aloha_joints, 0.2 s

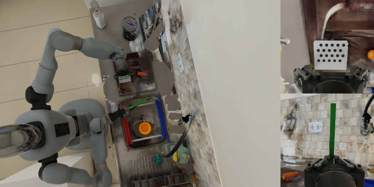R joints -22 64 -57 114 43 0 69, 529 59 162, 96 26 5, 26 -97 0, 12. L joints 119 46 -43 -87 115 5 -49, 484 266 27, 0 -39 -92, 100 0 0, 102. Camera 537 16 1456, 3 9 -100, 98 -19 1
[2.078, 0.809, -0.756, -1.525, 2.015, 0.083, -0.854, 1.00, -0.389, 1.109, -0.992, 1.989, 0.754, -0.005, 1.209, 0.12]

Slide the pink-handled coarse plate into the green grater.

[2.088, 0.811, -0.759, -1.524, 2.014, 0.084, -0.846, 0.60, -0.389, 1.109, -0.992, 1.989, 0.754, -0.005, 1.209, 0.00]
